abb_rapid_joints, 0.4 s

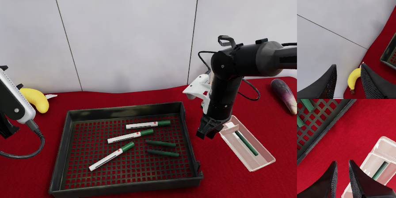R joints 19 115 -76 -4 55 -23, 356 -177 85, 2 1 -100, 73 -69 1, 16. L joints -10 59 -35 25 1 34, 337 249 312, 92 -18 -34, -38 -47 -79, 34. Camera -16 6 570, 73 -4 -69, -8 -100 -3
T_ROB_R: MoveAbsJ [18.9,114.6,-75.9,-3.5,55.0,-23.4], vmax, fine, tool0;
T_ROB_R: g_MoveTo 15.8;
T_ROB_L: MoveAbsJ [-10.2,59.2,-35.3,25.5,1.1,33.7], vmax, fine, tool0;
T_ROB_L: g_MoveTo 34.0;

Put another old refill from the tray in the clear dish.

T_ROB_R: MoveAbsJ [27.3,119.7,-82.8,-3.6,57.9,-28.0], vmax, fine, tool0;
T_ROB_R: g_MoveTo 15.0;
